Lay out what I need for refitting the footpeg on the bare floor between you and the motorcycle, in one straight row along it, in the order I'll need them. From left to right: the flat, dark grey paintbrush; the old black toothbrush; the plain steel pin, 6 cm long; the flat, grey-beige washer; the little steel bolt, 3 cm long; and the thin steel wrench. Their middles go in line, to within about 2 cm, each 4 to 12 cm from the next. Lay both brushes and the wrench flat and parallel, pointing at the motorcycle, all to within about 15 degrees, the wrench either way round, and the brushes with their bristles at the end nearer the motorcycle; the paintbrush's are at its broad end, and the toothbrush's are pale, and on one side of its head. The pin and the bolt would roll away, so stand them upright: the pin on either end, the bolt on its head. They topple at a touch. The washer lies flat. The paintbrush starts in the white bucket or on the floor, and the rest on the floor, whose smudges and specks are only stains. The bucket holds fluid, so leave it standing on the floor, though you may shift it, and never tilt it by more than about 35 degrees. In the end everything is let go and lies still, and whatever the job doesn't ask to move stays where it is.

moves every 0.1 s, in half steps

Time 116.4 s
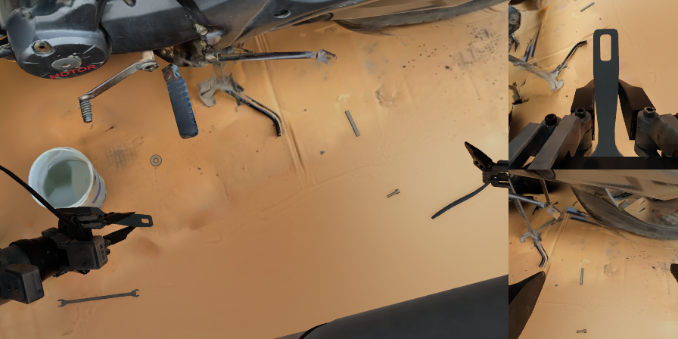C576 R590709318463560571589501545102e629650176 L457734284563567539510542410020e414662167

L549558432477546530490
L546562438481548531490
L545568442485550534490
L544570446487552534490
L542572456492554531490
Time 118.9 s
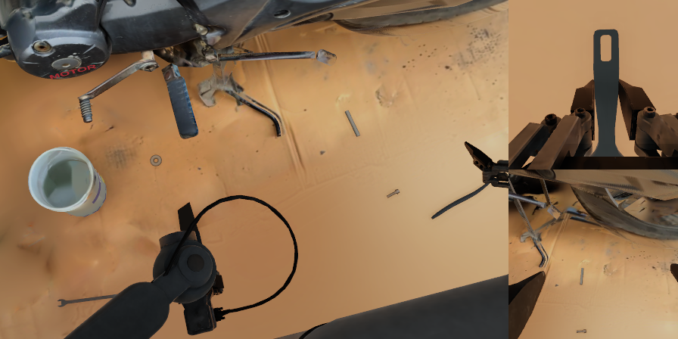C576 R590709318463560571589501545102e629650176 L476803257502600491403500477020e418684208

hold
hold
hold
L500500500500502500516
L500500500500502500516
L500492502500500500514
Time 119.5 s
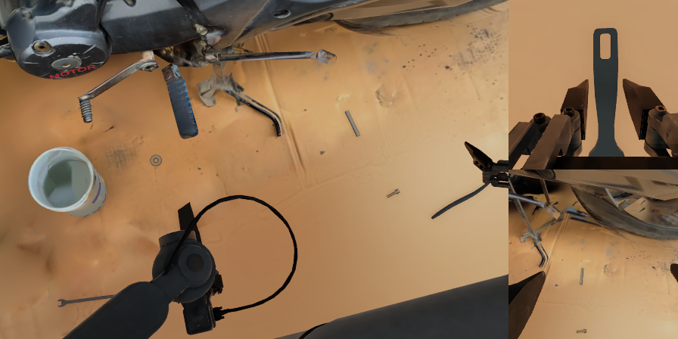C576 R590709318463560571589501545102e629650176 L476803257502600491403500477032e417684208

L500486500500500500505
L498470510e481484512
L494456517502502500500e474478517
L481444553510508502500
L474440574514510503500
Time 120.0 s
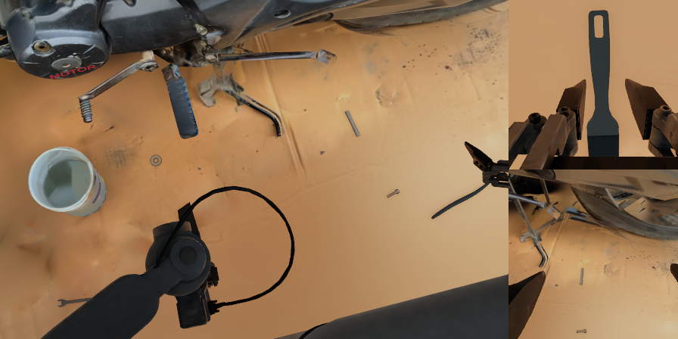C576 R590709318463560571589501545102e629650176 L473794263501600494402500480035e413680212

L459452610518514504500
L450466633520516502500
L440484643522514504500e482476560
L436496642522514504500e484474566
L437504638520516504500
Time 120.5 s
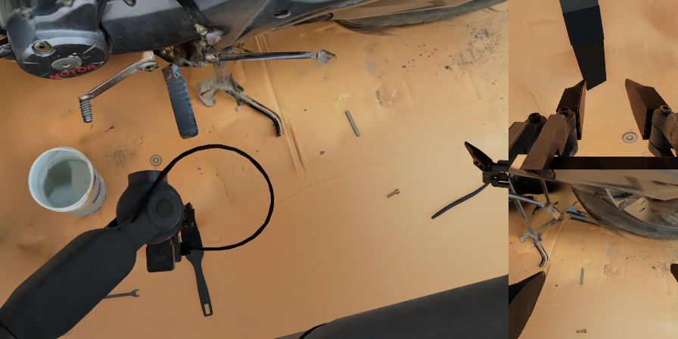C576 R590709318463560571589501545102e629650176 L461788296500599513400501494035e409674223

L435508636520516504500
L446514622520516502500
L450518606518514502500e495476556
L462520574516514501500e492474547
L467518559518514502500
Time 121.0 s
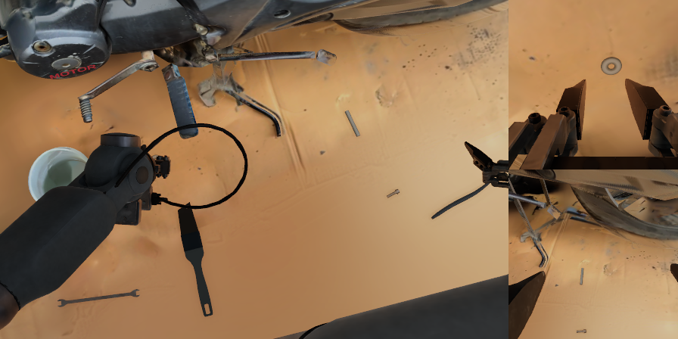C576 R590709318463560571589501545102e629650176 L451791324503595530400500509035e408670235

L482522527512510500500
L488520510506504501500
L497510504
L502504500e500494510
Le498492510
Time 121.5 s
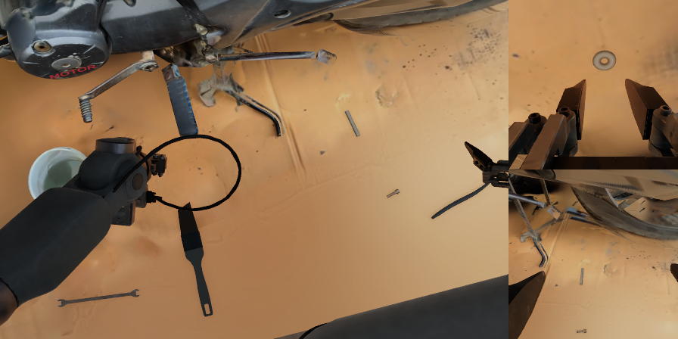C576 R590709318463560571589501545102e629650176 L449794326504594534401500512035e408670236

hold
hold
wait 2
L500506500
L500512500
L500524502
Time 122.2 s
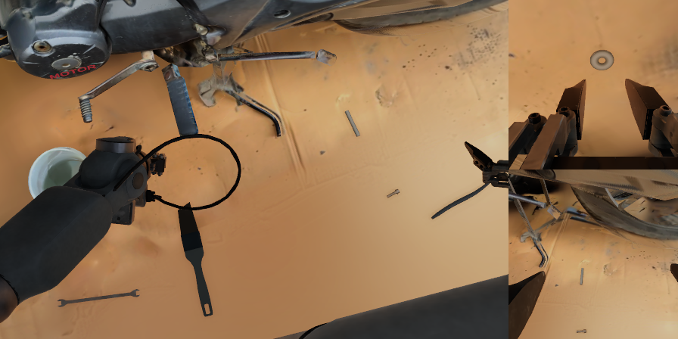C576 R590709318463560571589501545102e629650176 L449795327504594535401500511035e409670237

L502536502
L500538498
L500532498e512504519
L500524498e507500518
L500516502
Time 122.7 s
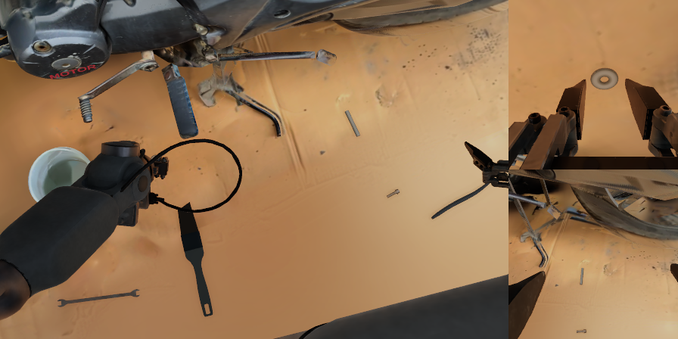C576 R590709318463560571589501545102e629650176 L449802327504594534401500512035e412672240

L499508504
L502504502
L502504500
L502506500
L502504498500502500465
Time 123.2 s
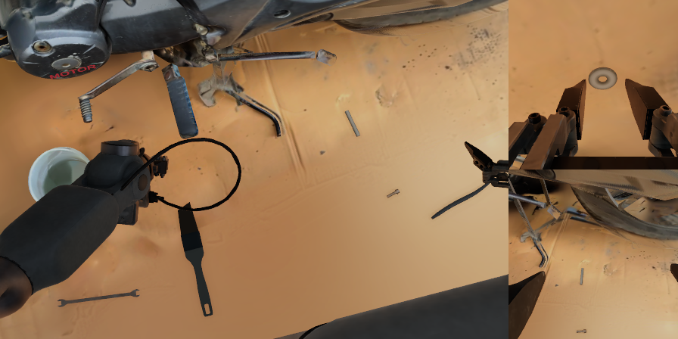C576 R590709318463560571589501545102e629650176 L449803328504594535401500512030e412672241

L503504496500502500465
L499504496498500502476
L499504496498500500477
L499504496500500500477
L499504496500500500477
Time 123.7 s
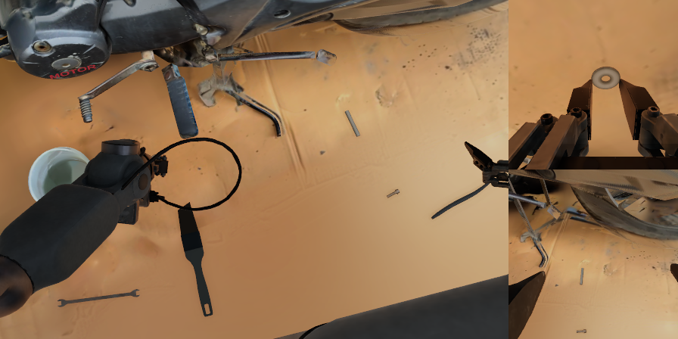C576 R590709318463560571589501545102e629650176 L449803328504594535401500512024e412672241

L501504496
L501504496
L499504496
L499504496
L499504496
L499504496
L499504496
L499504496
L499504496
L501496496
L501488494
L512470490500510500490
L524452493500520500490
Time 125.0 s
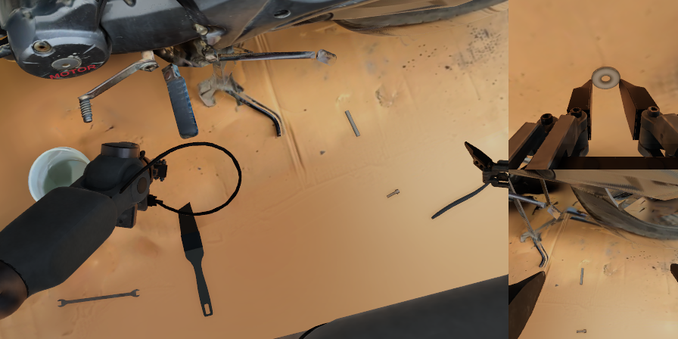C576 R590709318463560571589501545102e629650176 L449800325504594533401499516024e410670240

L559440482502536498490
L588436469503550496490
L622452444501560496490
L637462439500562498490
L648478428500562498490e508482542
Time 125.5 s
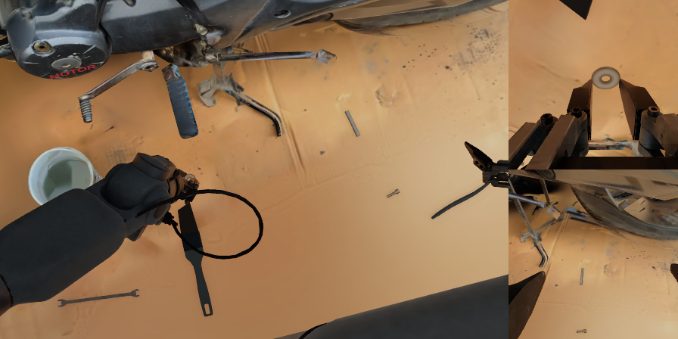C576 R590709318463560571589501545102e629650176 L473790313519594528419499559024e407663243

L647484430501562496490e519488555
L644494428501564496490
L639502429500564498490
L628514433500562498490
L619520439500562498490
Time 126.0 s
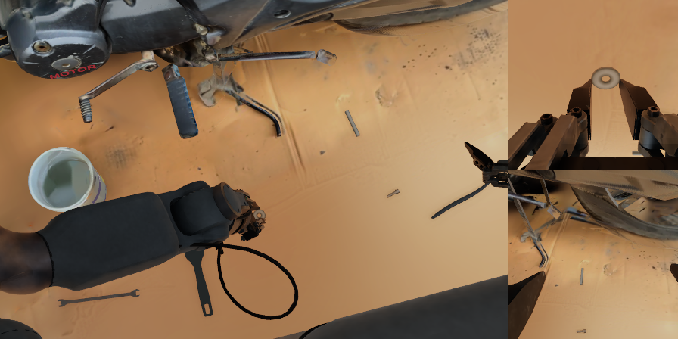C576 R590709318463560571589501545102e629650176 L508792294532594513463500593024e416664257

L585530456500556500490e567498579
L561534472500550500490e566492575
L527536489502532502490
L513534497502518502490
L506526499500508500490
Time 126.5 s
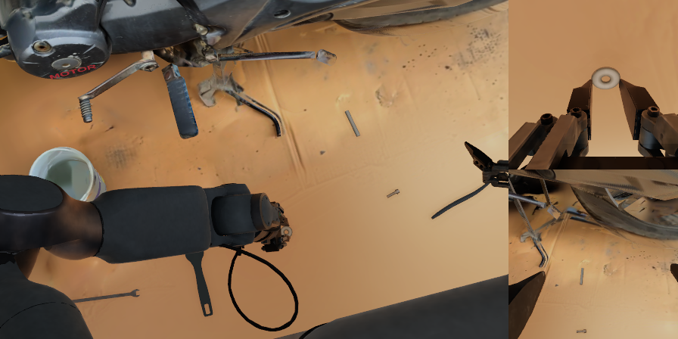C576 R590709318463560571589501545102e629650176 L519800288534594503494499600024e429665270

L507518497
L504512499
L506506499
L506500499
L506498501
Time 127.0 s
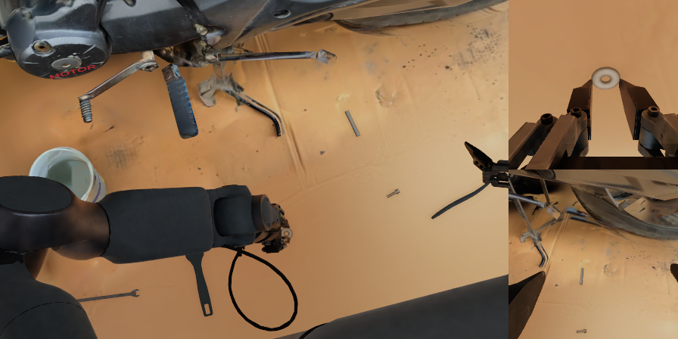C576 R590709318463560571589501545102e629650176 L519803288534594502494500600024e430667270

L506498501
L506498501
L506498501
L506498501
L506498501
L506498501
L506498501
L504498501
L504498501
L504498501
L504498501
L504496499500500498517
L504496499500500500517
L500492500500500500515
L498486502500500500505
L488470500500500500489
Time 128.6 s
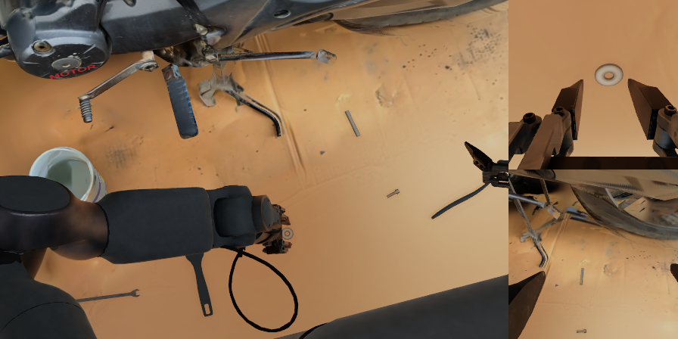C576 R590709318463560571589501545102e629650176 L519801287534594502495500600038e429665270

L478456498500498500488
L449448488500498502491
L429444479
L395454466501498504500
L378462456501498506500
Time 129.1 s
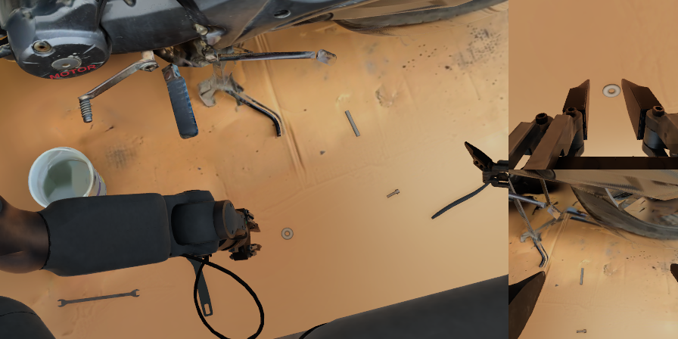C576 R590709318463560571589501545102e629650176 L500790282532595503493500600028e414654263

L369474451499498506500
L369482452499498506500
L365492452499498506500
L365496452499498506500
L363500453498498508500e459442451
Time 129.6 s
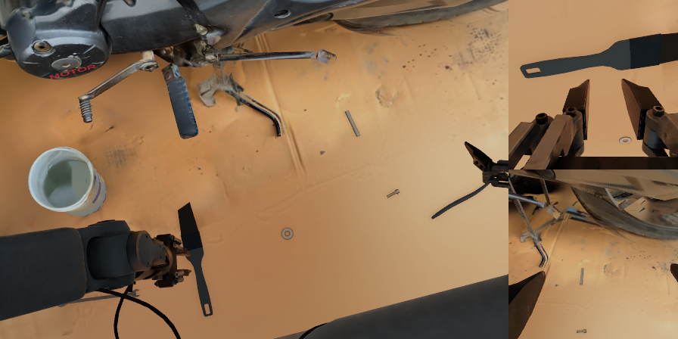C576 R590709318463560571589501545102e629650176 L467788270527596502492500600028e398640248

L363502453498496508500e467444454
L358506456500496508500
L354508456500496508500
L372510459498496508500
L386514466498496508500e492474488
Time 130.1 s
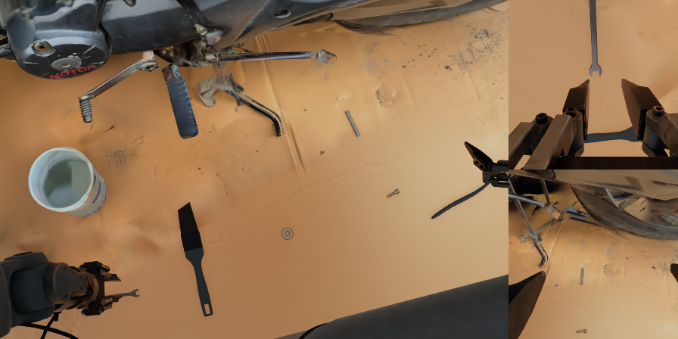C576 R590709318463560571589501545102e629650176 L434790259522598502489500599028e392631236

L417514477501498506500e501482515
L434516482500498508500
L463514490
L480514498
L494508499e508500528
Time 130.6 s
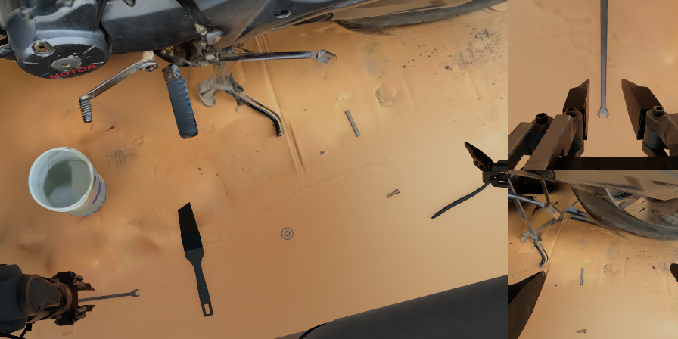C576 R590709318463560571589501545102e629650176 L423793255518598502488500599028e392629238

Le509496526
hold
hold
hold
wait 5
L500506500
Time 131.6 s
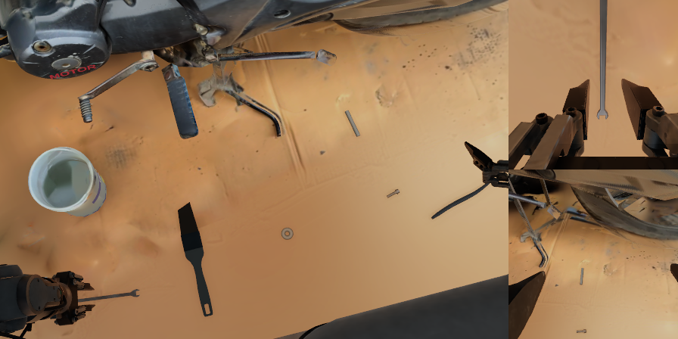C576 R590709318463560571589501545102e629650176 L423794256518598502488500599028e393630242

L502512500
L504524499
L506534501e520528541
L504534501500498502500e524528544
L496532497
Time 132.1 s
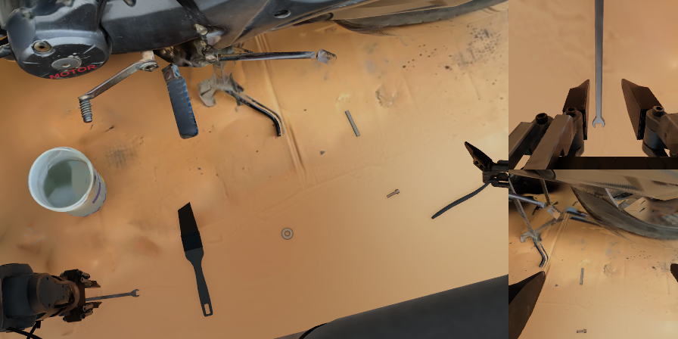C576 R590709318463560571589501545102e629650176 L424800256518598503487499599028e396634248

L495524493
L498518498
L502510502
L502506500
L500506500e509504518
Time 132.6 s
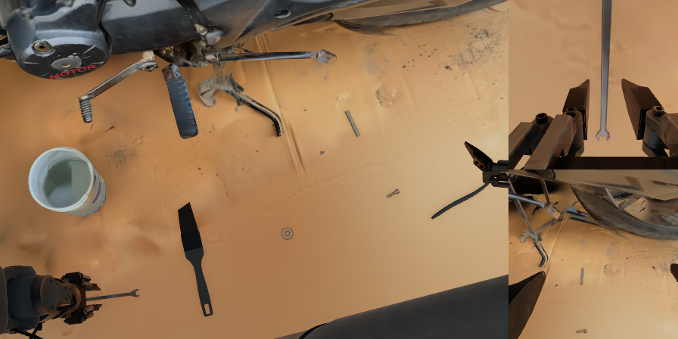C576 R590709318463560571589501545102e629650176 L424803256517598502487500599028e398637249

L502506500e510504520
L498504500500502500472
L500504500500502500472
L500502502500502500482
L498500502500500500495
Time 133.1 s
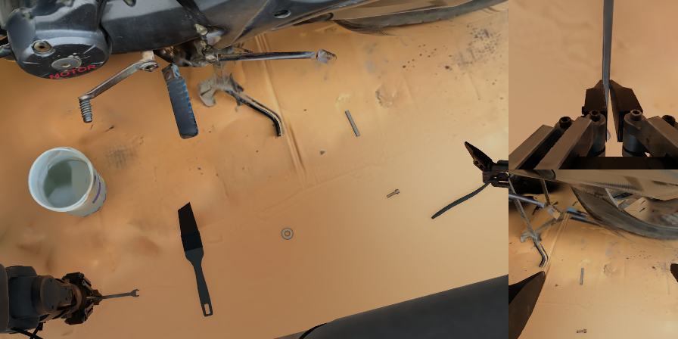C576 R590709318463560571589501545102e629650176 L424803255518598502487500599006e399637251

L498500502500500500495
L500500502500500500495
L500494502
L502486502
L512472502500494500495
L524464505498488500495
L558458514498476500495
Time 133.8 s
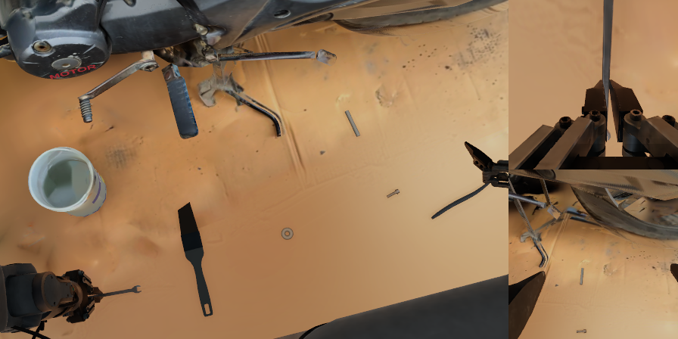C576 R590709318463560571589501545102e629650176 L427797257516599503480500598006e397633250

L585456526498466498495
L623458536497460495495
L636466542497456495495
L652474546499458494495
L651482539497458493495
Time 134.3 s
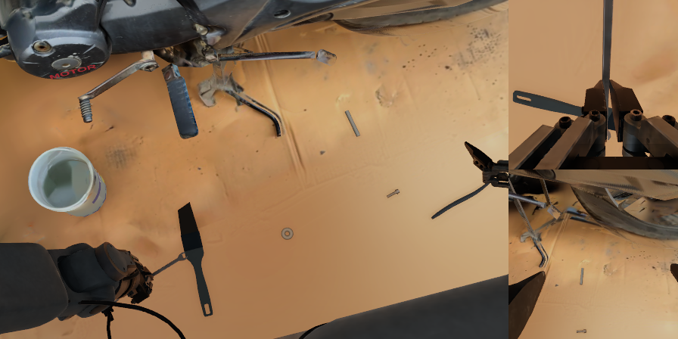C576 R590709318463560571589501545102e629650176 L455789267515599507444503583006e399636251

L651488539497458493495
L649492541497456495495
L649494539497456495495e545590518
L651496541499458494495e554596515
L647500541499456494495
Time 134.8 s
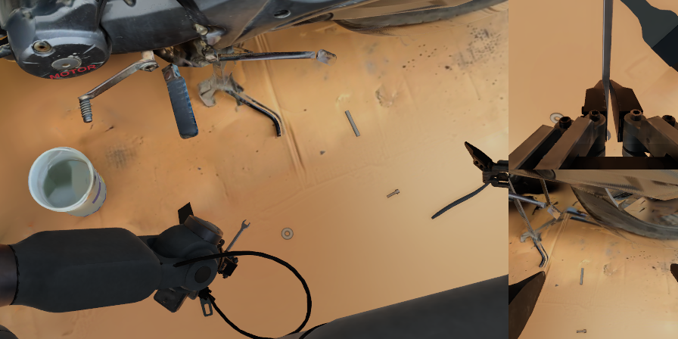C576 R590709318463560571589501545102e629650176 L490788277514598511416506554006e410656257

L644502544499456494495
L642506546499454494495
L640508545499454494495
L638514543499454496495e608594500
L636518544499454496495e619592490
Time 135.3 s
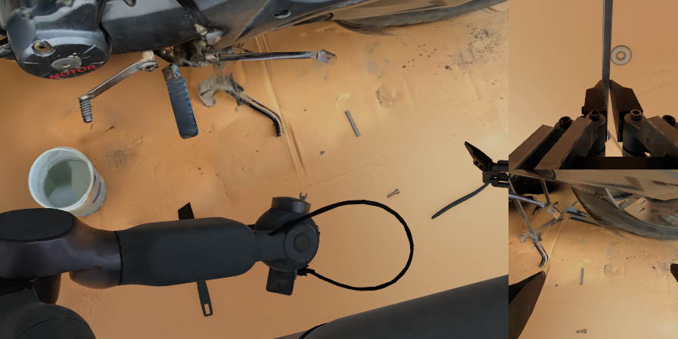C576 R590709318463560571589501545102e629650176 L526789288513598516402510516006e434677262

L623526536499452494495
L605532534499452496495
L575536524498460498495
L556536518498466498495
L529536510498476500495e551532470
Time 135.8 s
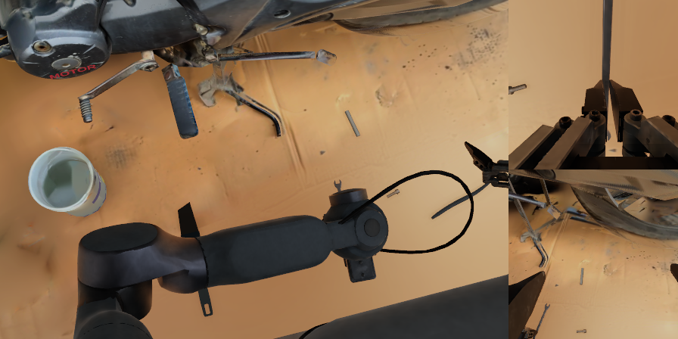C576 R590709318463560571589501545102e629650176 L548796295510597520403514482006e457690259

L521532506500486500495e540524474
L510526502500494500495
L508520502
L502514500
L504510499
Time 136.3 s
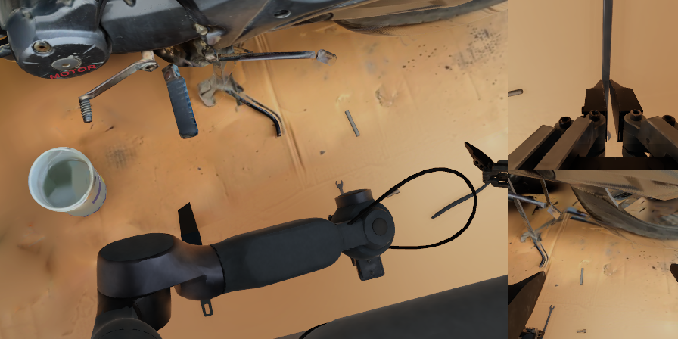C576 R590709318463560571589501545102e629650176 L550801296509597521404514477006e462693256

L502506498
L503502496e504506489
L503502496e504506489
L503502496
hold
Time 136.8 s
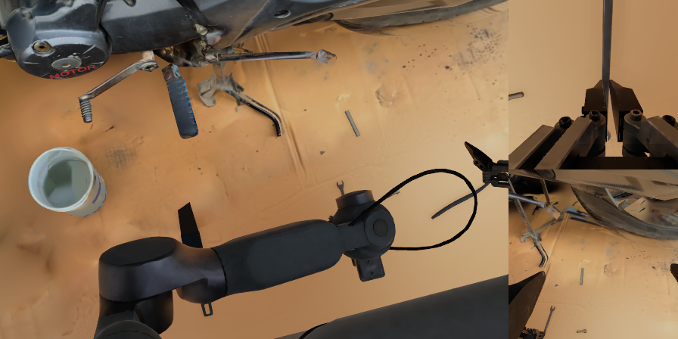C576 R590709318463560571589501545102e629650176 L550801296509597521403514478006e463694255

hold
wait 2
R502508498498508500460 L500500500500500500516
R504514499496514499460 L500500500498500500516
R507530495494530499460 L498492500500500500514
R511544496491544496460e460526484 L496486499
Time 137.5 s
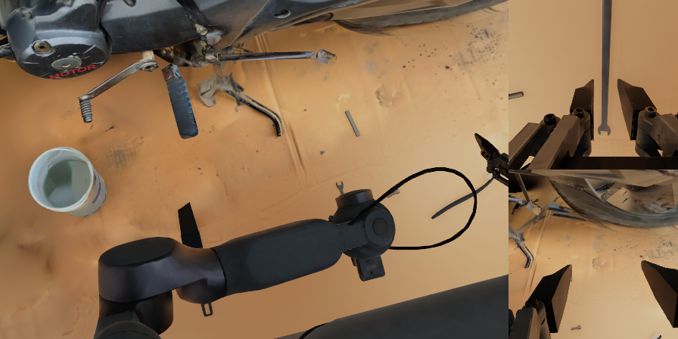C576 R593714318478563574596499529055e623655174 L550801296509597520404514478021e462694254

R513574488486552499469e454544495 L485472495
R515596485484554501481 L473462494
R524626481475558503494 L445450491500500502500
R528640483471558504500e412608539 L425442487e419488479
R530646486467558510500e461598570 L397440483500500502500e394478470
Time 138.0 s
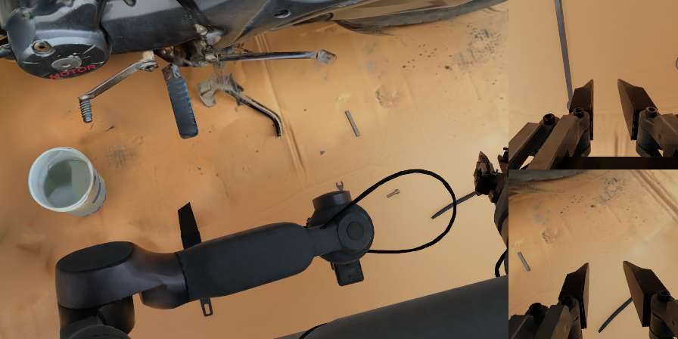C576 R602742313514577562597500478031e606674178 L536791293507598520403511477021e447691252

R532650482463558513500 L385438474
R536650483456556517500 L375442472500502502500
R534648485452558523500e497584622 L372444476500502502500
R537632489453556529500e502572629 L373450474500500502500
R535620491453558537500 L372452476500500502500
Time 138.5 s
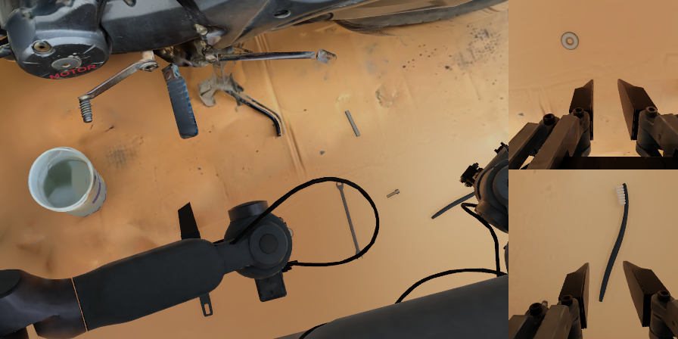C576 R608778308514598516573501432031e603694204 L502779286504598519403508477021e419678240

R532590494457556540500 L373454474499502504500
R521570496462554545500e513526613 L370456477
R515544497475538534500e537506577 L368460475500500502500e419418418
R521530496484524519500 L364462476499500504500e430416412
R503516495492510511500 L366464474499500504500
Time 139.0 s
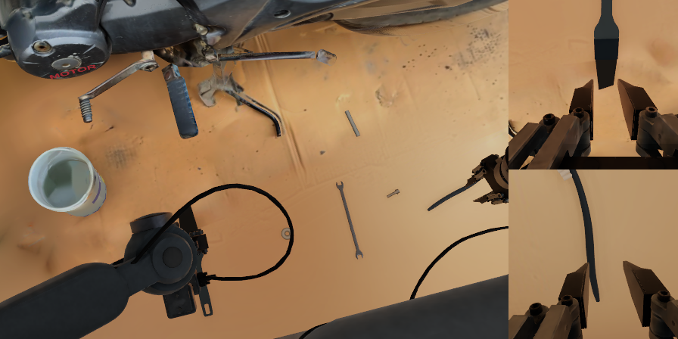C576 R611791307485599492547500411031e606699225 L468770279501598518403505478021e398657222

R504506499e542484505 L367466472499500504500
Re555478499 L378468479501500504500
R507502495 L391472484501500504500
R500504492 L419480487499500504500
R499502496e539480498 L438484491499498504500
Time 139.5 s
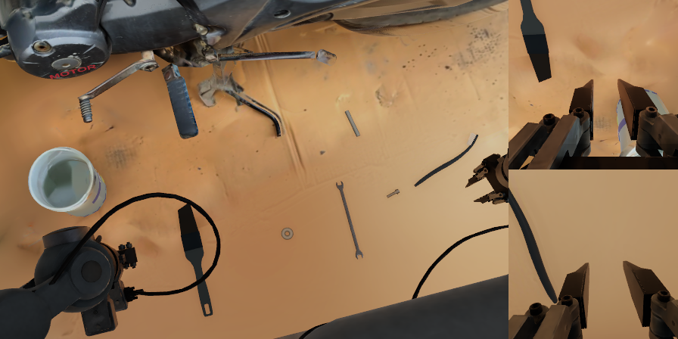C576 R611791307484598492546500411031e612696225 L441764273497599517403501478021e390638208

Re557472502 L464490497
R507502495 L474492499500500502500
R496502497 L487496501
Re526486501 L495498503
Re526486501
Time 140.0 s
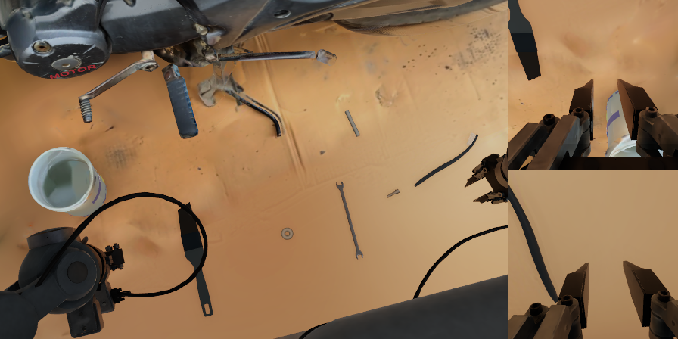C576 R611791307485598491546499411031e618694226 L437763273496599517403500477021e389636205

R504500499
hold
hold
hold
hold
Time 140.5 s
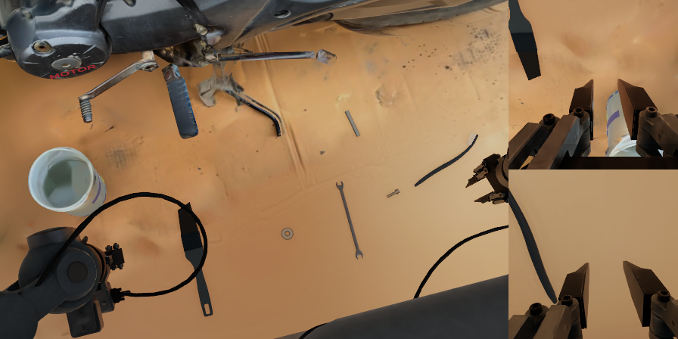C576 R612791307485598491546499411031e620692226 L437763273496599517403500477021e389636205

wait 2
R497498505
R494498511
R488494528e531486529
R481490541500498500500e540480545
R480488559500494498500
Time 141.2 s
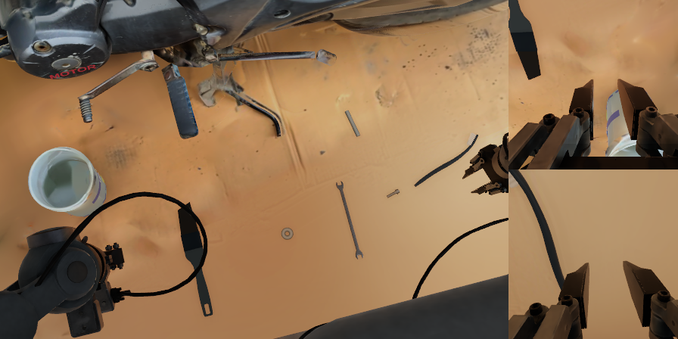C576 R609790313485598491546499411031e625690232 L437763273496599517403500477021e389636205

R465488570500494500500
R468496567502496500500e508494569
R473506554502496500500e518486561
R493514523
R493514513
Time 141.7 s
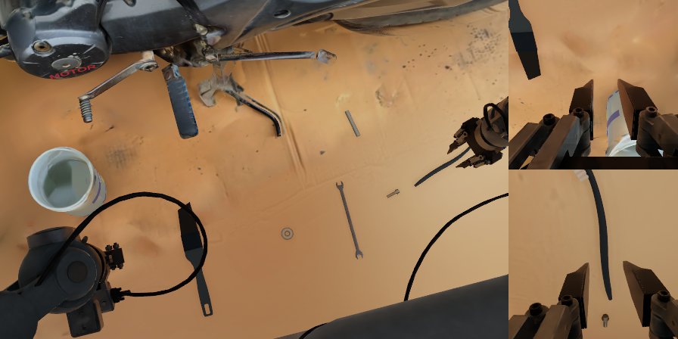C576 R603790324485598491549499413031e626689245 L437763273496599517403500477021e389636205

R497508504e511490515
R497502504e512490511
R504498503
R499498504
hold
R499498504
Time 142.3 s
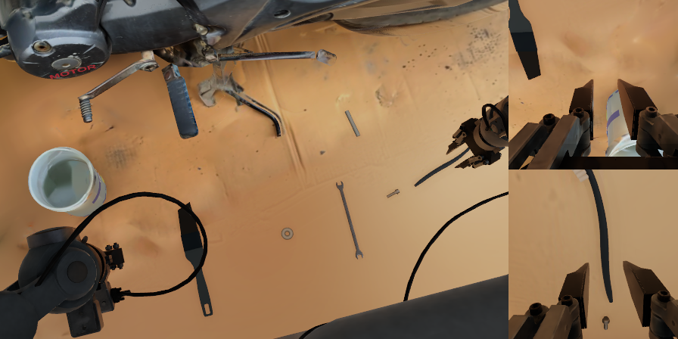C576 R603791325485598491549499413031e627688246 L437763273496599517403500477021e389636205

hold
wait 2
R498506500
R500510500
R498524498498498500500e509492514
R499534496e509492518
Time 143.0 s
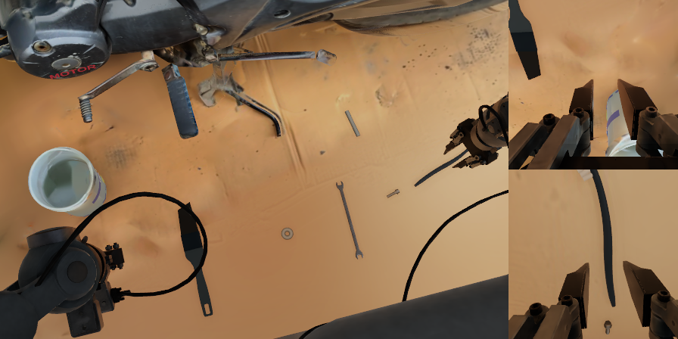C576 R602794325485598491550499413031e627688247 L437763273496599517403500477021e389636205

R503534495
R503530495
R498522498
R496518497
R498512498e509492508
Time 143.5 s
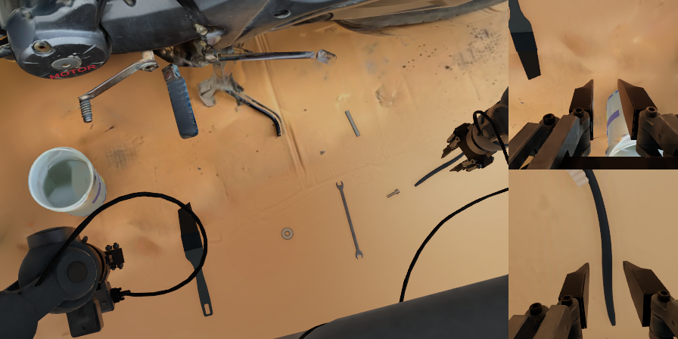C576 R603800325486598490550499413031e627688250 L437763273496599517403500477021e389636205

R498508498e512490509
R504504499500498500469
R502502500500500500469
R502500500500500500480
R502500500500500500492
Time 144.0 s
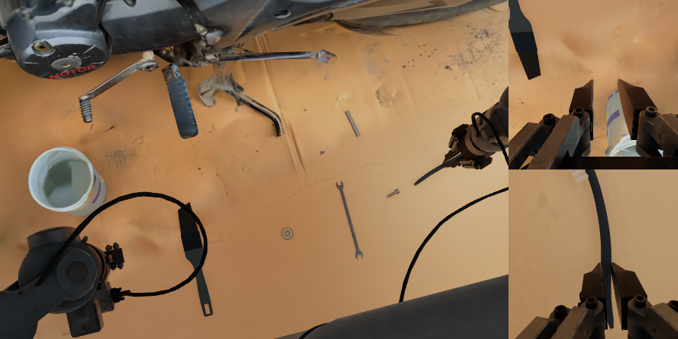C576 R603800324486598490551499414008e628687250 L437763273496599517403500477021e389636205

R502500500500500500492
R500500500500500500492
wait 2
R498492500
R498486500
R487472493502496500492
R478460489502492500492
R441454478504480503492
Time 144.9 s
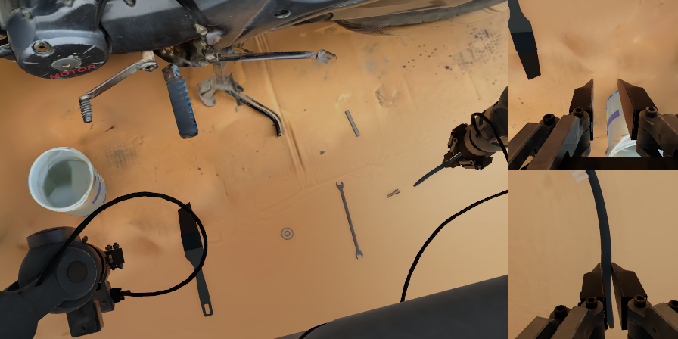C576 R599794323486599490554500416008e630686248 L437763273496599517403500477021e389636205

R414452470507472506492e521486480
R383460453507466506492e512494480
R369468444507466506492
R353478441507464507492
R353484439504464509492
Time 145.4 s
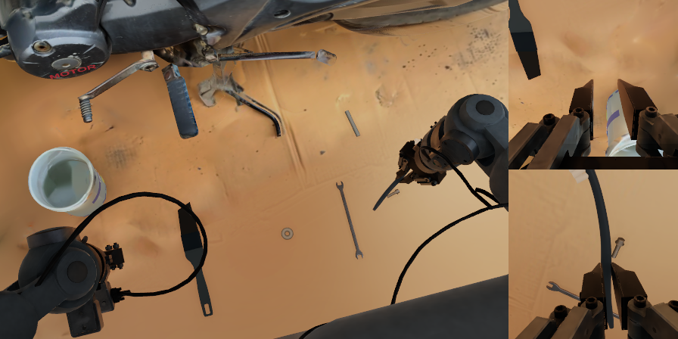C576 R571787312484598492576507435008e630687245 L437763273496599517403500477021e389636205

R355488439504466509492
R354490443506466509492
R355494441504464509492
R355496441504464509492
R356500444504466509492
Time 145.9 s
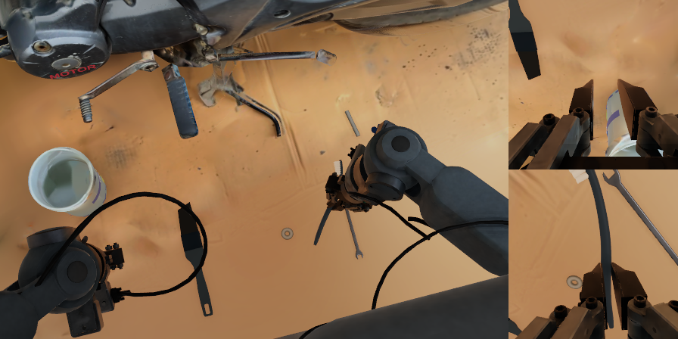C576 R536786298480598490591515461008e617694246 L437763273496599517403500477021e389636205

R357502442502466511492e437528530
R359508442500464508492e431526537
R364514445503464507492
R372522447500466508492
R388528450500466508492
